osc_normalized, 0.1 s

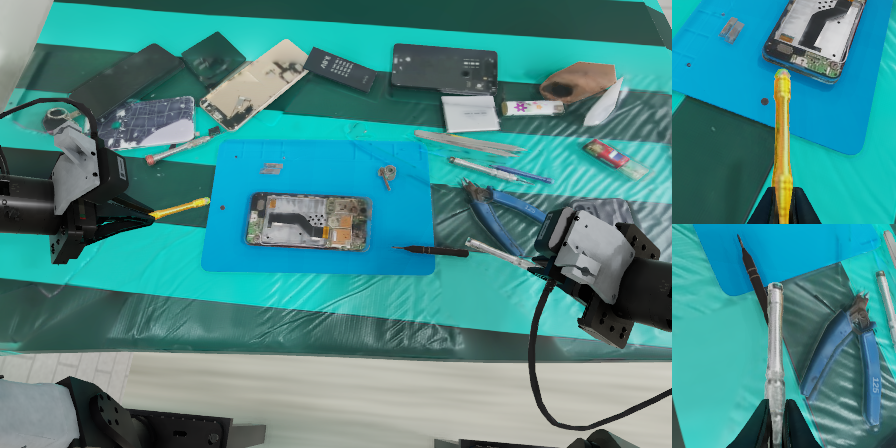R 214 -200 76, 39 56 -74, 91 -37 20, 9. L 248 252 68, 25 -68 -69, -92 -40 5, 8. Camera 50 -10 566, 38 6 -92, 8 -100 -3

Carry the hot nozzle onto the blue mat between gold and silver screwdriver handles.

[-0.043, -0.014, -0.017, 0.027, 0.015, -0.036, 1.00, -0.039, 0.068, -0.006, -0.005, -0.002, 0.078, 1.00]
